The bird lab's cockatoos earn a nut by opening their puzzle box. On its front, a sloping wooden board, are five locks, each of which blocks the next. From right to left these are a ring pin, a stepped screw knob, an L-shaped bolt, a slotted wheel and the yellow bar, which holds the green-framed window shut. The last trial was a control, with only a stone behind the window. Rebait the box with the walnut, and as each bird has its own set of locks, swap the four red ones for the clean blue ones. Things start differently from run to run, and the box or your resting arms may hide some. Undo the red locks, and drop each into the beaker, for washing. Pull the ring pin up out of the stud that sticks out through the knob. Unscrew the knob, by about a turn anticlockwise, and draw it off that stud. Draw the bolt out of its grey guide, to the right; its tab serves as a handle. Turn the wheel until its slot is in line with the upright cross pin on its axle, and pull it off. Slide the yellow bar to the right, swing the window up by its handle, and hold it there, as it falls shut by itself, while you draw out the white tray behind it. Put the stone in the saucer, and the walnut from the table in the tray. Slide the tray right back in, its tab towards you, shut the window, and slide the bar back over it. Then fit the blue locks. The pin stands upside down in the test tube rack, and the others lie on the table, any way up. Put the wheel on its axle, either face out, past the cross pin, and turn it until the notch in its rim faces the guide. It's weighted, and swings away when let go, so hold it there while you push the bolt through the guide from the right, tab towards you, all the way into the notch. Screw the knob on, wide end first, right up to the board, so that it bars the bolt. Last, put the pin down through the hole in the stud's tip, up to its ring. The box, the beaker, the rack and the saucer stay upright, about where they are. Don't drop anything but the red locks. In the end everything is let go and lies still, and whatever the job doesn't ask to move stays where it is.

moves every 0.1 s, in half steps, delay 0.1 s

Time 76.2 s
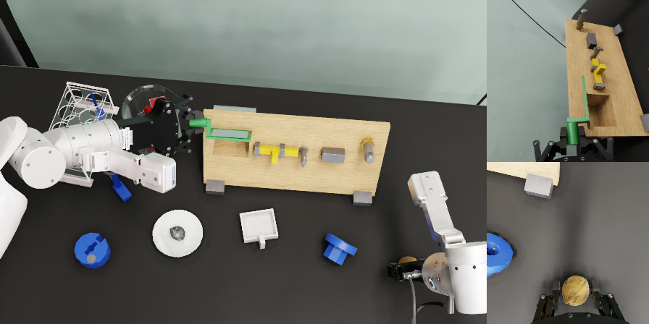C564 R572752319494594534599500516037e608659231 L487712365580541544495577436016e406678262

R500500500500500500488
R500500500500500500488
R500500500500500500494
R500500500500500500494
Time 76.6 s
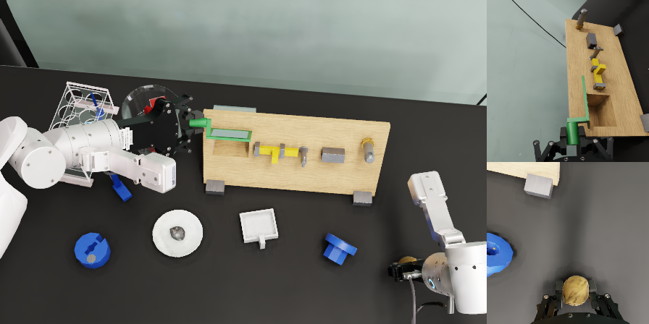C564 R572752319494594534599500516033e608659231 L487712365580541544495577436016e406678262

R500500500500500500494
R500500500500500500504
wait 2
R496470500
R494438501
R462424517
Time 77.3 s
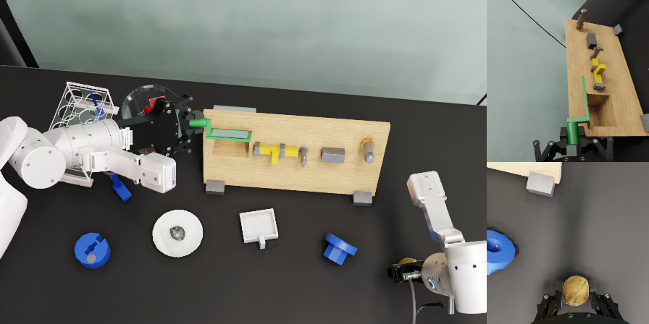C564 R572749318494594533599500516033e608658231 L487712365580541544495577436016e406678262

R431430529
R401438532
R399440532
R395452533
